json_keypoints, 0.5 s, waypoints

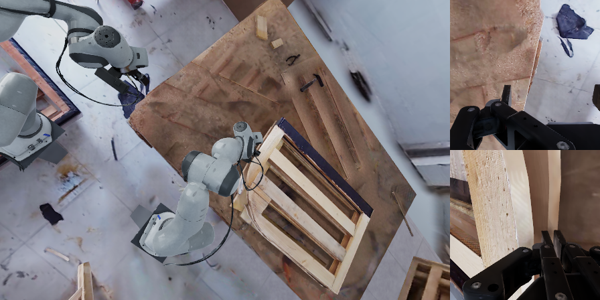R 609 -539 77, 13 -69 -71, 4 72 -69, 9. L 402 191 297, 24 -23 -94, -1 97 -24, 88. Camera -12 8 1405, 36 -26 -90, 55 -72 43
{"right": {"points": [593.2, -456.3, 162.6, 608.5, -549.1, 86.8, 609.6, -528.4, 67.1]}, "left": {"points": [372.3, 218.1, 410.3, 401.0, 242.9, 284.4, 402.4, 138.4, 310.1]}}

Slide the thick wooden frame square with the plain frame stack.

{"right": {"points": [592.9, -465.7, 170.5, 608.3, -558.2, 94.4, 609.4, -537.7, 74.8]}, "left": {"points": [372.5, 218.2, 410.4, 401.1, 242.9, 284.4, 402.4, 138.4, 310.2]}}
